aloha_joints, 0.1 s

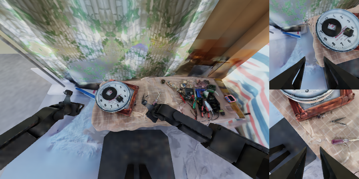R joints -8 31 55 -103 -24 -1 60, 376 -78 114, 22 31 -93, 80 -59 0, 35. L joints -20 -55 -15 105 49 11 -34, 411 376 170, 55 -11 -83, -19 -98 1, 51. Torso joints 123. Base. Camera 217 24 700, 51 -1 -86, 0 -100 1
[-0.348, -0.956, -0.256, 1.834, 0.863, 0.188, -0.593, 0.51, -0.134, 0.536, 0.964, -1.800, -0.420, -0.011, 1.045, 0.35, 0.123, 0.000, 0.000, 0.000]

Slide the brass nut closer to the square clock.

done
